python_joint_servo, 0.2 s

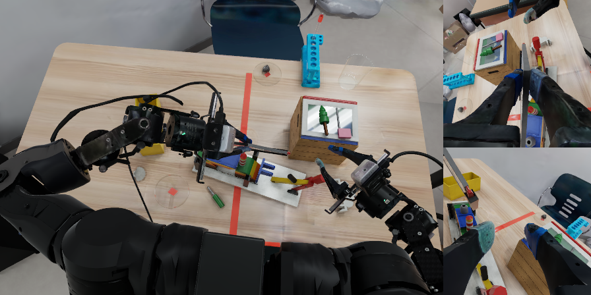R joints -37 53 12 106 18 32 25, 255 -157 259, 66 73 -16, 74 -62 25, 31. L joints -48 -60 59 119 -41 -39 13, 235 4 308, 12 -89 -44, -92 6 -38, 6. Camera -6 22 863, 38 5 -92, 13 -99 0
right.servo_j([-0.645, 0.921, 0.204, 1.854, 0.320, 0.551, 0.435])
right.gripper.move(0.031)
left.servo_j([-0.843, -1.044, 1.029, 2.075, -0.724, -0.683, 0.222])
left.gripper.move(0.006)

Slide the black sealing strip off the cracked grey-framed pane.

right.servo_j([-0.424, 1.071, 0.048, 1.777, 0.374, 0.563, 0.482])
right.gripper.move(0.030)
left.servo_j([-0.843, -1.095, 1.065, 2.027, -0.636, -0.672, 0.002])
left.gripper.move(0.000)
